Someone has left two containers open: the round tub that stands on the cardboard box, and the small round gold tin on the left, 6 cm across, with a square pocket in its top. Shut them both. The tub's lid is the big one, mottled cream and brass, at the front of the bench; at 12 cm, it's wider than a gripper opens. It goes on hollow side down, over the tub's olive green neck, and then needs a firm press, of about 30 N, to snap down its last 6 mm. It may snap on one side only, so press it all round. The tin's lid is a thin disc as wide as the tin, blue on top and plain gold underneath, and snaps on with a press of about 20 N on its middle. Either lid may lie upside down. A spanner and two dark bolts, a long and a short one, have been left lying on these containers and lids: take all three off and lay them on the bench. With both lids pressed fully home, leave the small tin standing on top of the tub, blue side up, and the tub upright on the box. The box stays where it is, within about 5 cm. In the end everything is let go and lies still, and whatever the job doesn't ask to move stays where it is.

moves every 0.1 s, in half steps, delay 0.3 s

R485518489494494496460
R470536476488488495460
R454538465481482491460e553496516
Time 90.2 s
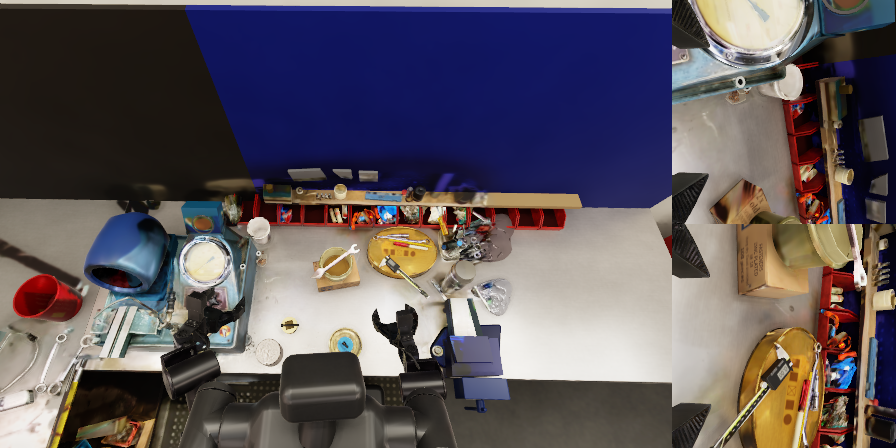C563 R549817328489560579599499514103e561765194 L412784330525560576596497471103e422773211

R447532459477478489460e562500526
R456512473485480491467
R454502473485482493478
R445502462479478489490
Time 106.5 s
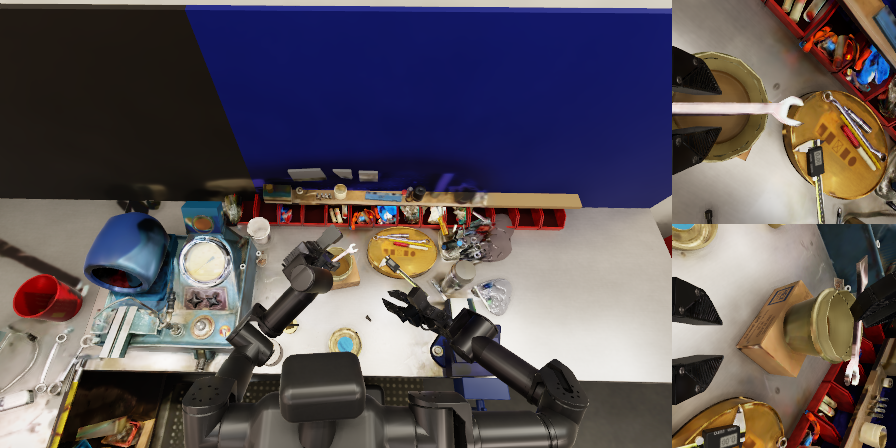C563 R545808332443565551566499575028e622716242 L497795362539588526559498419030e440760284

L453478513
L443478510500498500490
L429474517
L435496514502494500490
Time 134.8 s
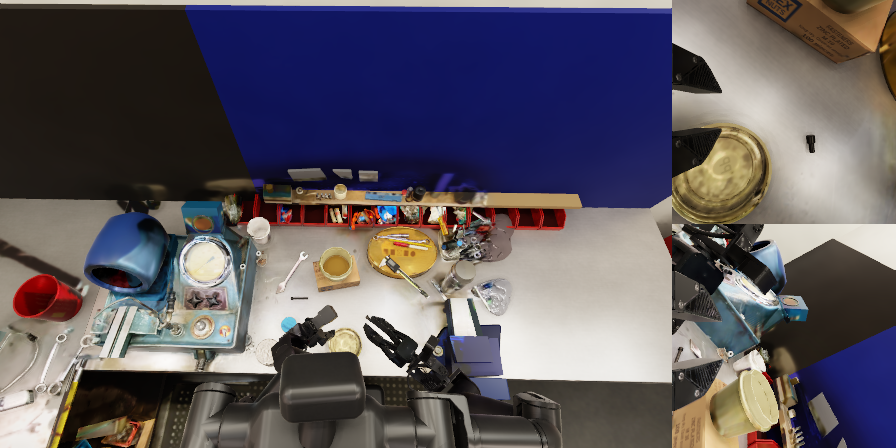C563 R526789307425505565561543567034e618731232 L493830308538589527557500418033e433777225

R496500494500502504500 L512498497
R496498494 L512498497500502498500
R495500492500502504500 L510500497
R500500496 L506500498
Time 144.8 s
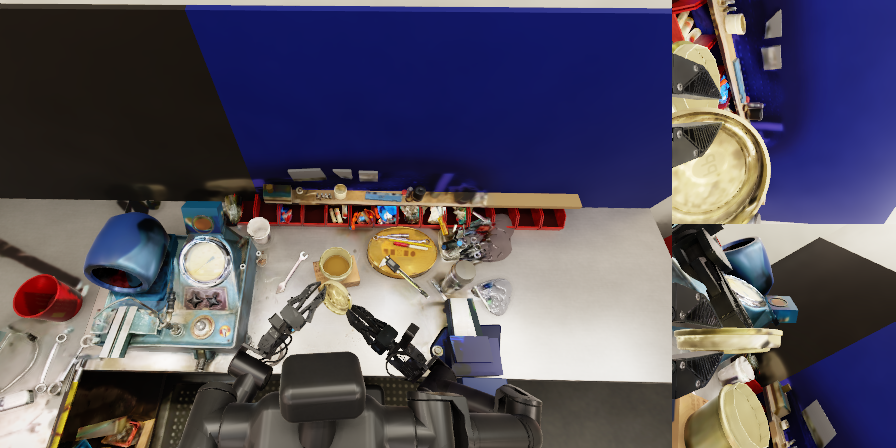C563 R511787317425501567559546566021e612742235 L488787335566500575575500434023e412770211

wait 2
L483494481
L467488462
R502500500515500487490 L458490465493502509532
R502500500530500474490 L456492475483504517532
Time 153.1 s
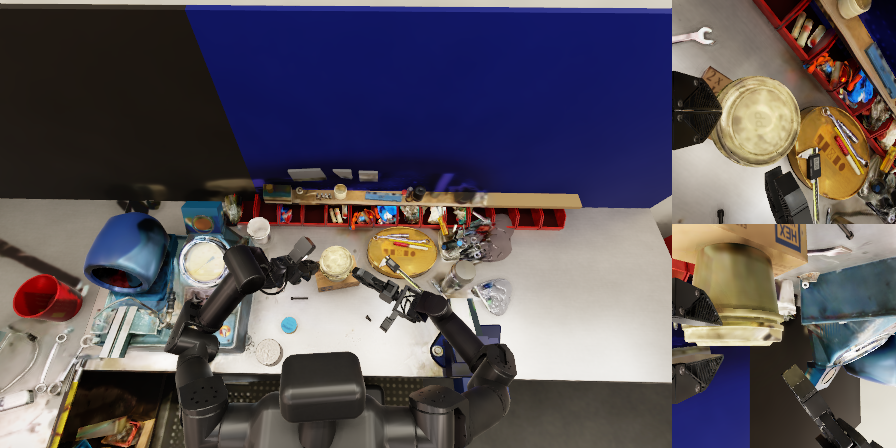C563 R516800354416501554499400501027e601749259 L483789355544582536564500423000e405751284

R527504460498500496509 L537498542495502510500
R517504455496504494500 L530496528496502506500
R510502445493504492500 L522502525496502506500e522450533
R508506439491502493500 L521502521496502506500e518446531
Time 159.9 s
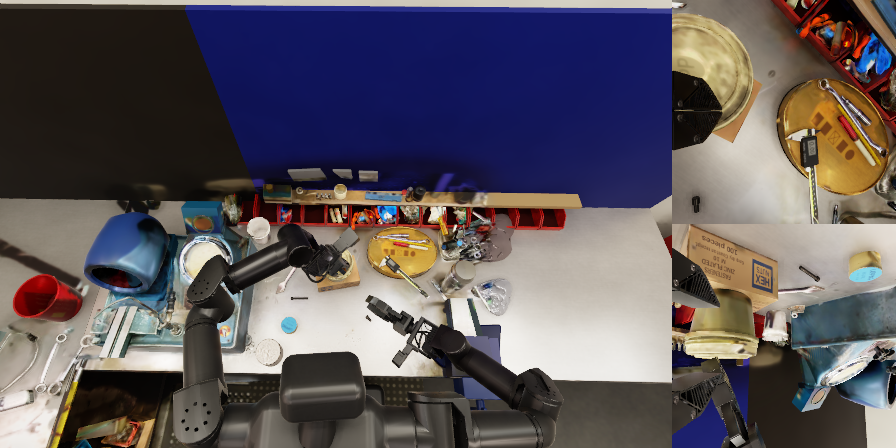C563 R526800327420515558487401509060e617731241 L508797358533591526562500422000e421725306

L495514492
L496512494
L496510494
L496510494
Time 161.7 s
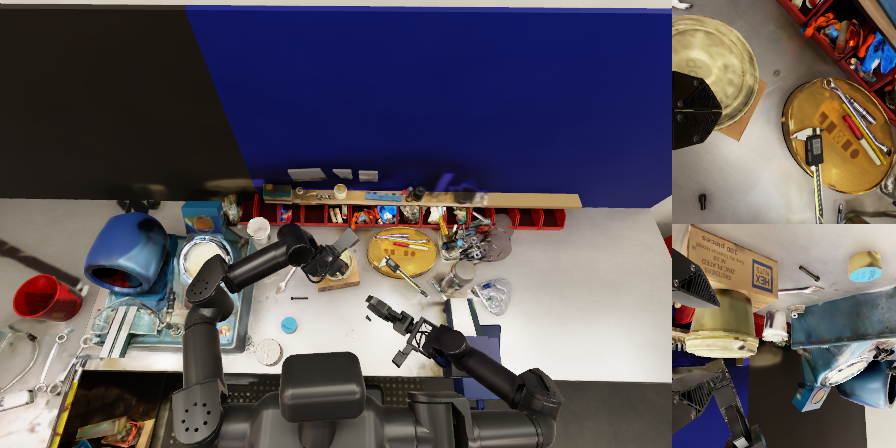C563 R526800327420515558487401509060e617731241 L507795356532592525562500422004e419724306

L443528456498500500540
L466516470500500500530
L468518472500500500516
L461524462498500500505
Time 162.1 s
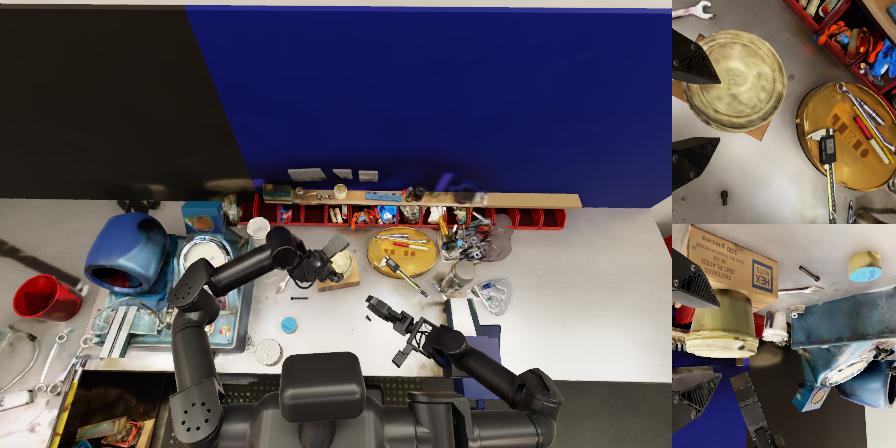C563 R526800327420515558487401509060e617731241 L497793350531592525562500422057e410724303

L447534457
L451538457
L451542455
L451542453496500502500
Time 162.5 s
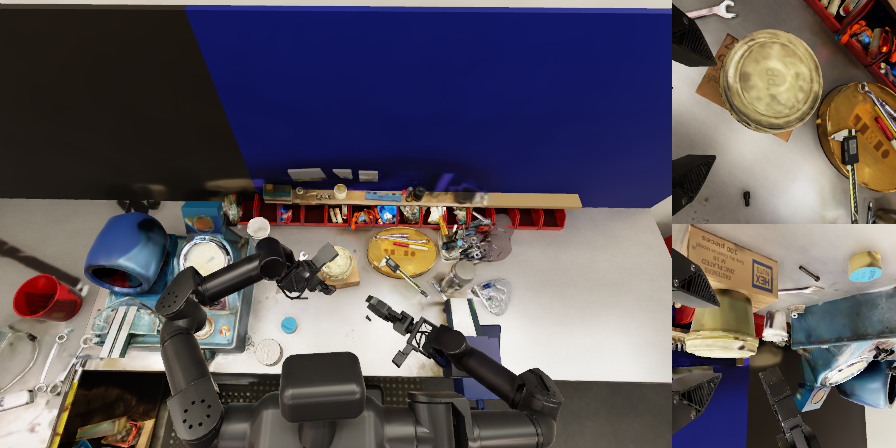C563 R526800327420515558487401509060e617731241 L489797344531592525562500422079e401727298

L470526470
L474528472
L466536464
L453546451496500502500
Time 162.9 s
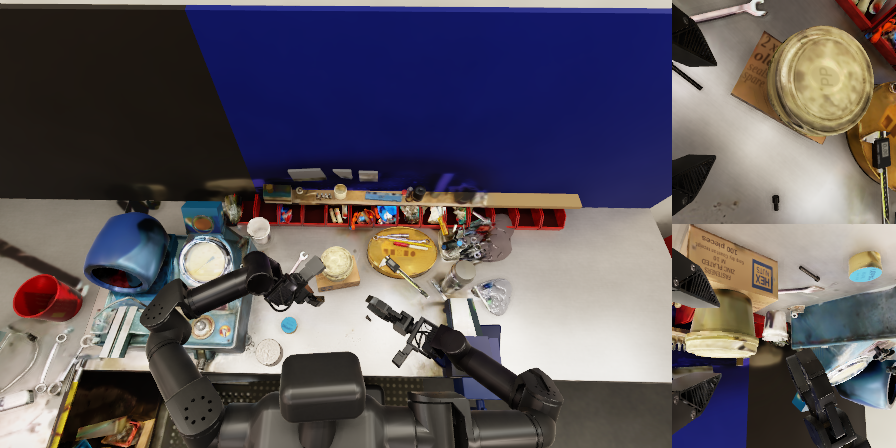C563 R526800327420515558487401509060e617731241 L480804336530592524563500422079e392730290

L470530466
L472528470
L464534464498502502500
L451546451
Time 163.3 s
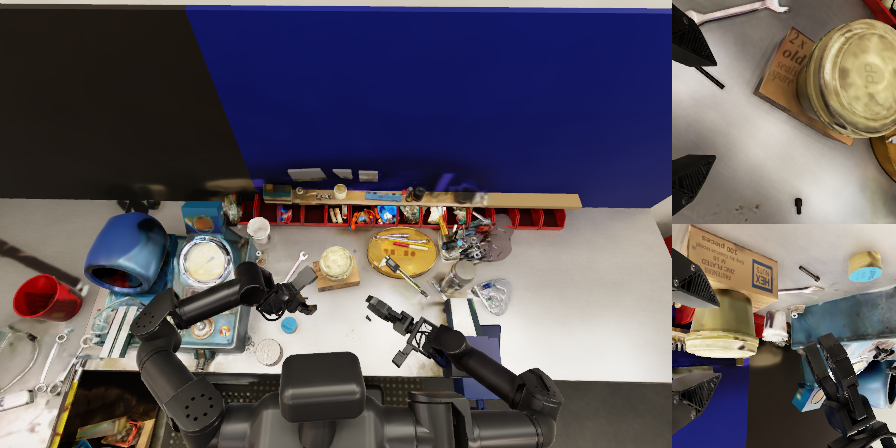C563 R526800327420515558487401509060e617731241 L473811330529593524563500422079e386731284

L472528470e482512469
L474528470e484512469
L474528470
L468530464496500502500
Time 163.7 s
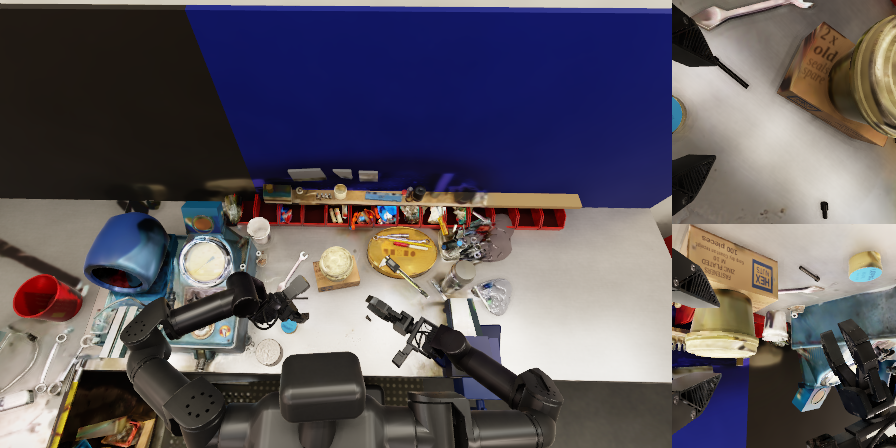C563 R526800327420515558487401509060e617731241 L466817324528593523562501422079e381731278

L474526470
L482520477
L489512483
L491510485
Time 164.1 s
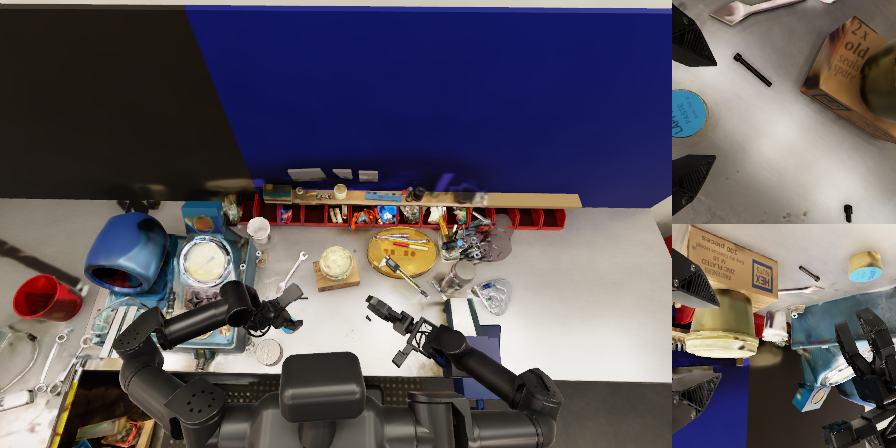C563 R526800327420515558487401509060e617731241 L460822319527594522562500422079e377732273

L491510489
L491510487
L493508488
L495508488
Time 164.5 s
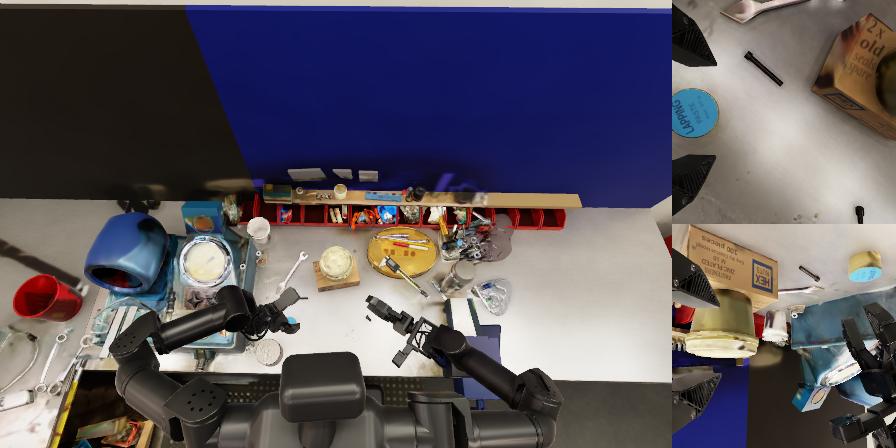C563 R526800327420515558487401509060e617731241 L457825317527594522562500422079e375732270

L493508488
L493508488
L495508490
L499504492
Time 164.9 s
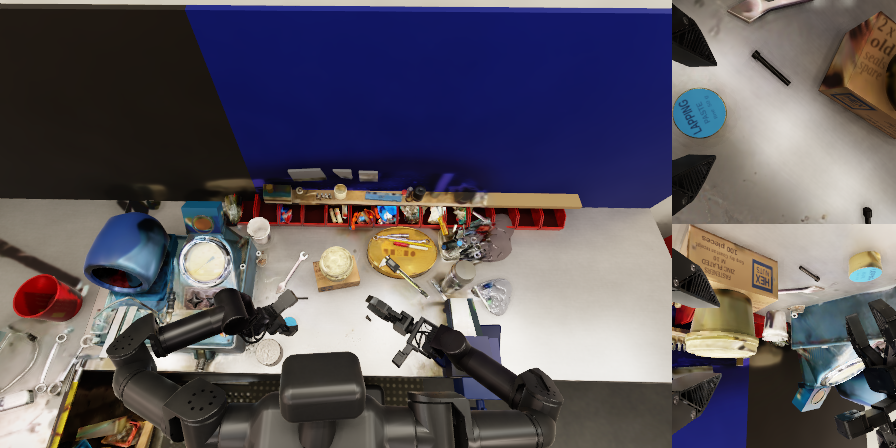C563 R526800327420515558487401509060e617731241 L456826316527594522562500422079e374732269

L502502494
L502500496
L502500496
L502500496
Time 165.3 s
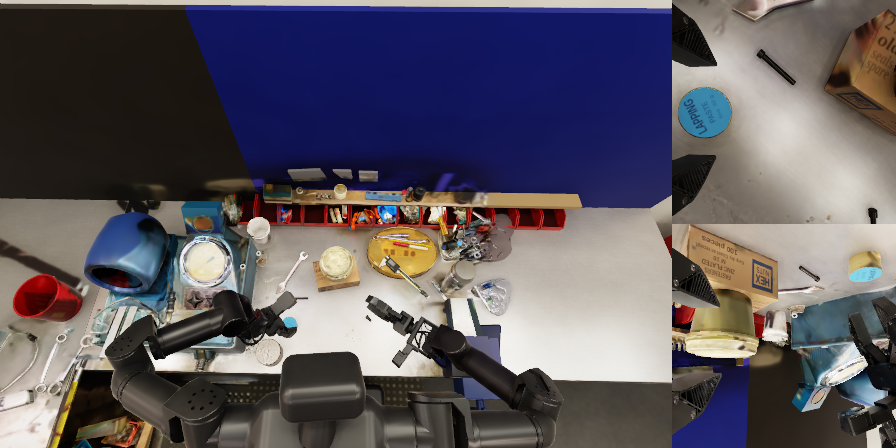C563 R526800327420515558487401509060e617731241 L455827315527594522562500422079e374731268

L502500496
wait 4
L498524500
L498544500
L498540494
L502532494
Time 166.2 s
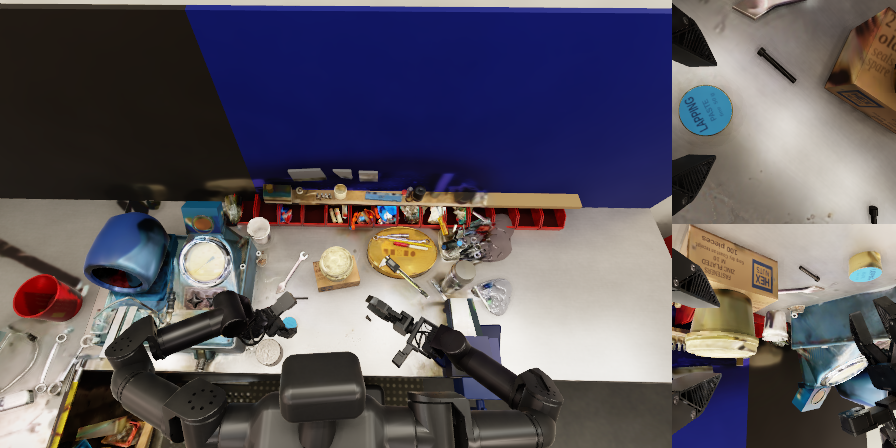C563 R526800327420515558487401509060e617731241 L455828314528594522562500422079e374732268

L500530500
L500530498
L500524498
L502518498
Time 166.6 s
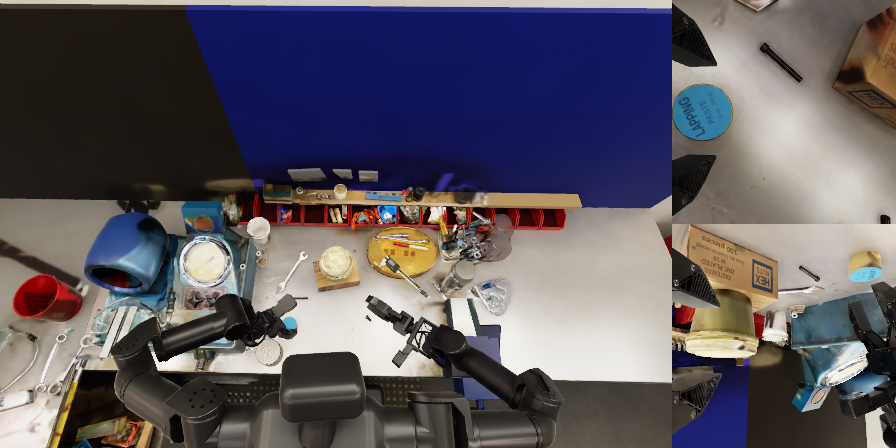C563 R526800327420515558487401509060e617731241 L455835314527594522562500422079e375734267

L500514498
L500512500
L500512500
L502514500
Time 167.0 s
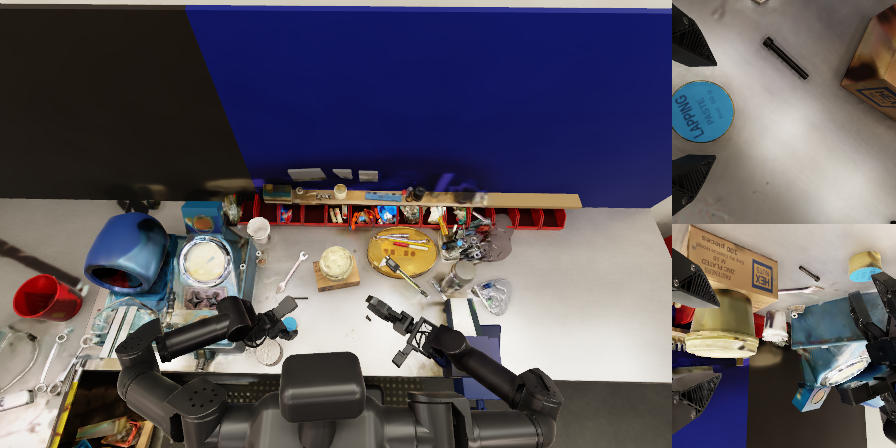C563 R526800327420515558487401509060e617731241 L455839314527594522562500422079e376736267

L502514500
L500510500
L500504500498500502460
L500502500498500502460
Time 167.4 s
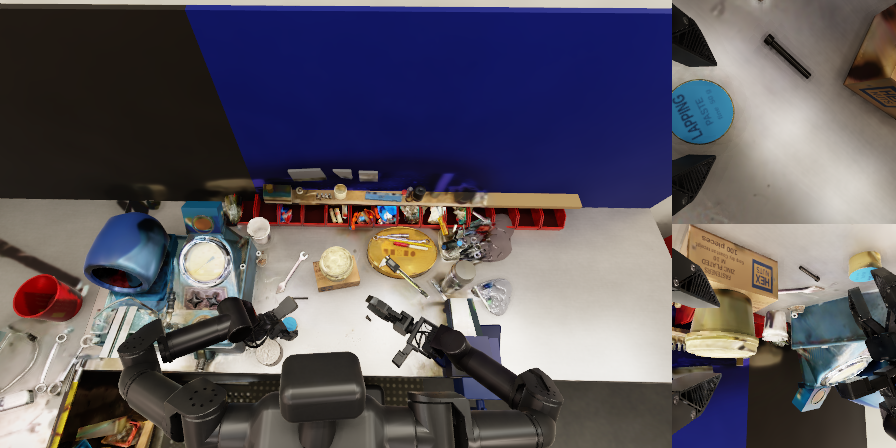C563 R526800327420515558487401509060e617731241 L455841314527594522562500422079e376737268

L502498506502500500460
L498500504502498500460
L498500502500500500460
L500500500500500500460
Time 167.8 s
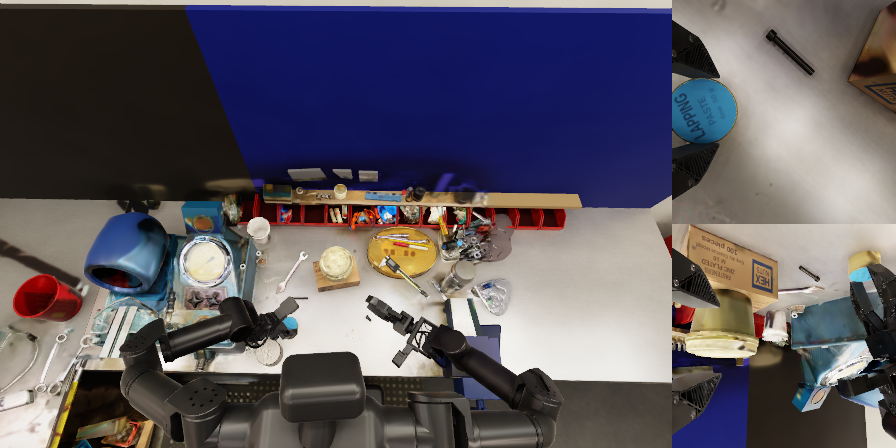C563 R526800327420515558487401509060e617731241 L455842314527594521562500422060e377738268

hold
hold
hold
hold
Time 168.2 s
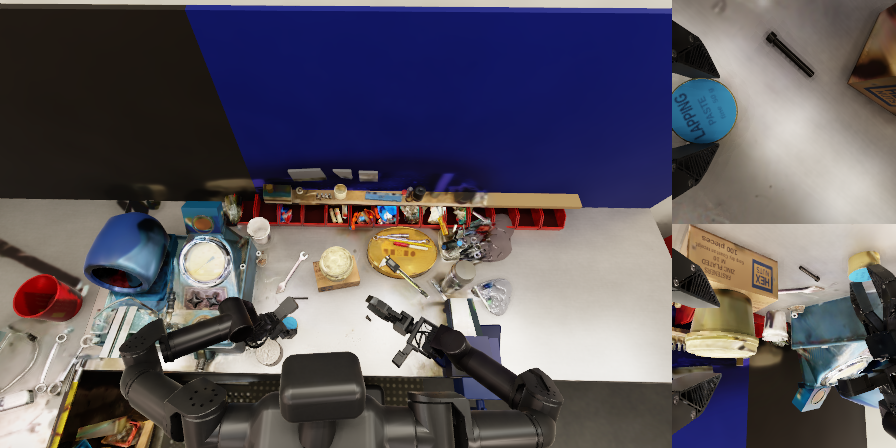C563 R526800327420515558487401509060e617731241 L454842314527594521562500422060e377738268

L502480500
L500460500
L500448506
L499446508
L499468508
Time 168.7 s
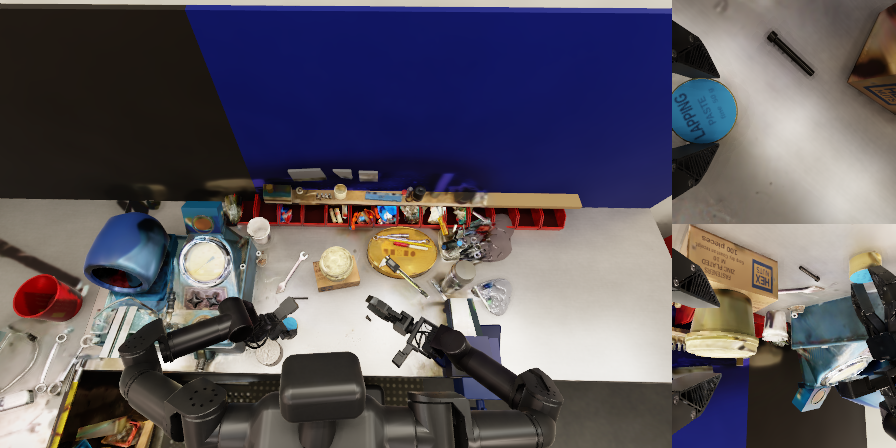C563 R526800327420515558487401509060e617731241 L455840313527594521562500422060e376737268

L499488508
hold
hold
hold
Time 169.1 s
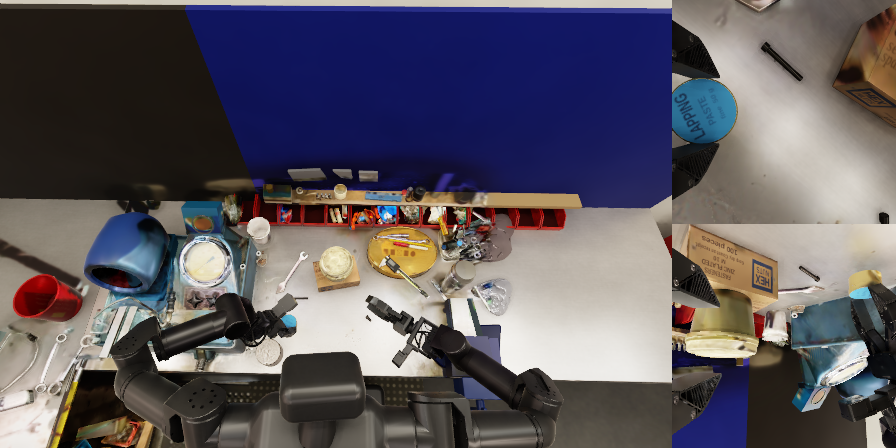C563 R526800327420515558487401509060e617731241 L455832314527594521562500422060e375734268

hold
L509482511
L517468521500504500490
L539438545502508498490
L552418559502508498490
L559404574504508498490
L559404574504508500490
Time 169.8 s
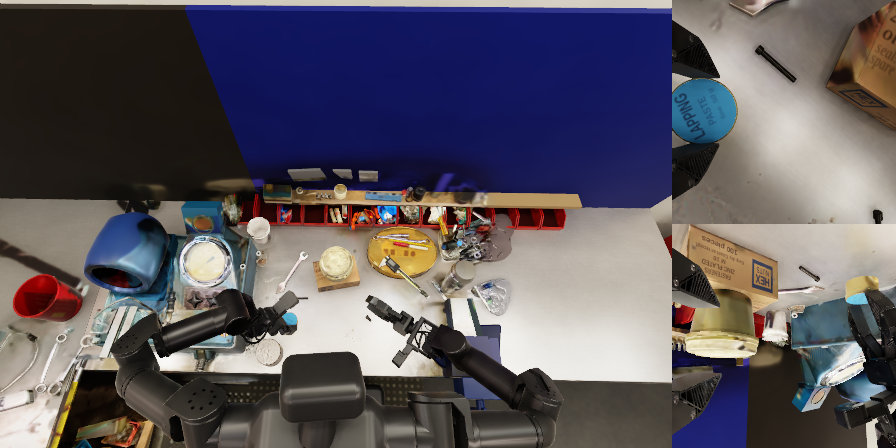C563 R526800327420515558487401509060e617731241 L457828316527594520561499421060e376733271

L557402574506508500490e553484567
L559402572504508498490e555474567
L561406570502508498490
L559406572504510500490
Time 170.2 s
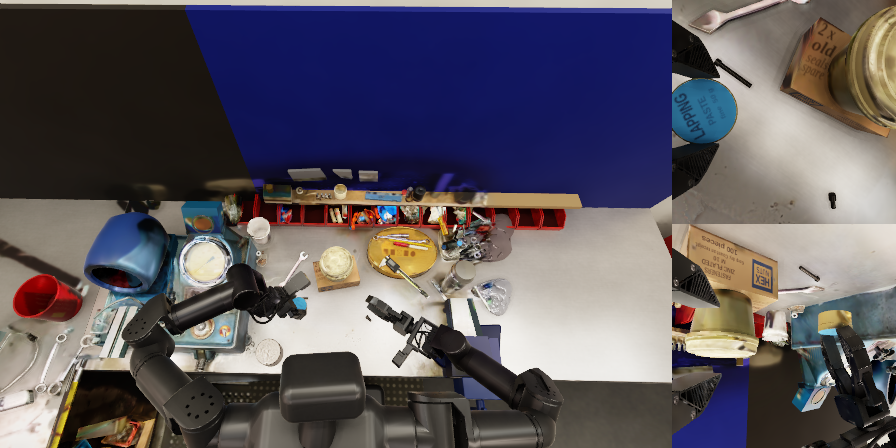C563 R526800327420515558487401509060e617731241 L467811327527594518556499417060e384730283

L557426566504508498490
L554448559504508498490
L548462551502508500490e547442541
L550476551500508500490e549440539
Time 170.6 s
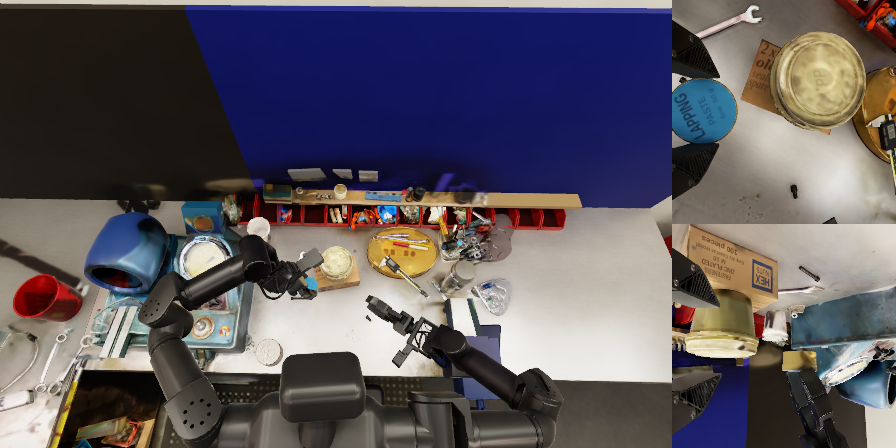C563 R526800327420515558487401509060e617731241 L478793340529594516551499414060e396724296

L542484563504506504490
L548490559502506502490
L536494534500506500490
L530502530500506500490
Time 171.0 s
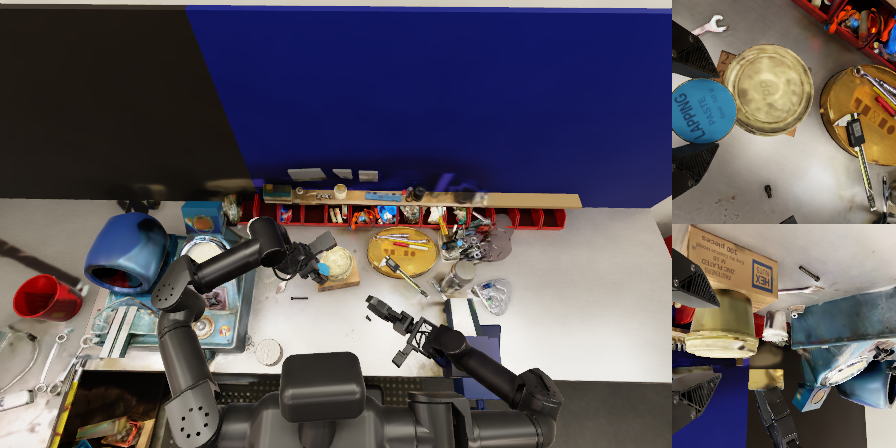C563 R526800327420515558487401509060e617731241 L488787351531594515546499411060e405715304

L530508534e539472513
L528508532500504502490e539472513
L518504529
L513510517
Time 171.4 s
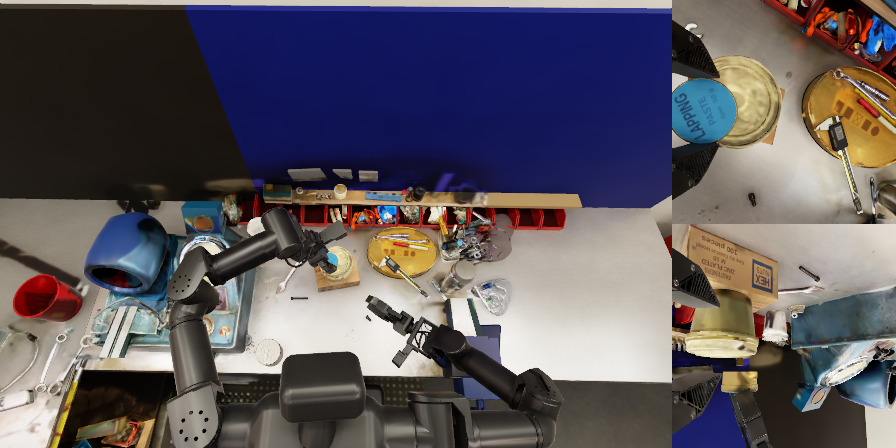C563 R526800327420515558487401509060e617731241 L495787359532594514542499409060e415711307

L509516507502502500490
L504520504
L504520502
L504514502
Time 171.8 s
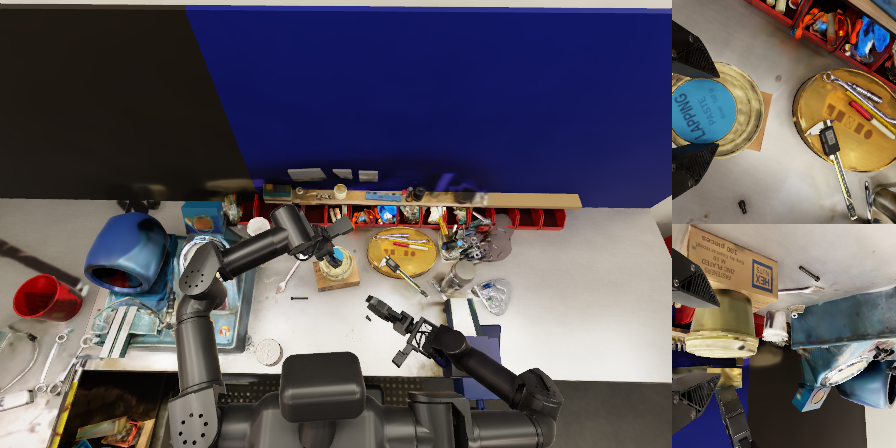C563 R526800327420515558487401509060e617731241 L499788364531594514541500409060e421708309

L502512500
L500514498
L500518498
L498514500
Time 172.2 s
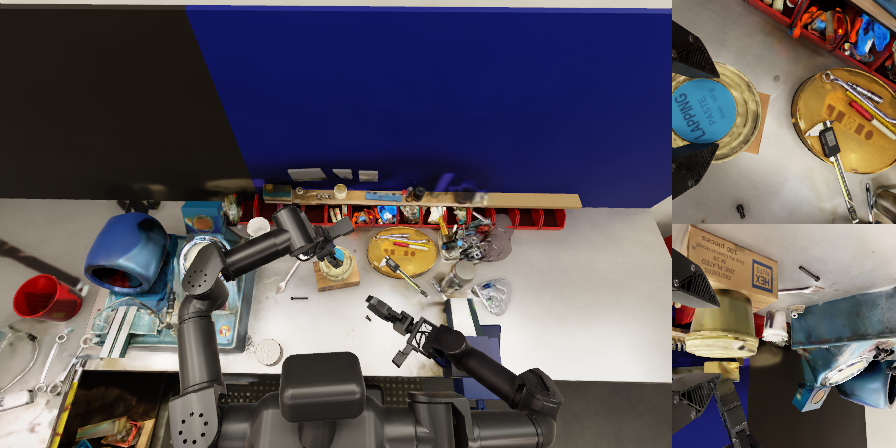C563 R526800327420515558487401509060e617731241 L500790364532594514540501408060e422709309

L498510500
L500506500
L500504498
hold
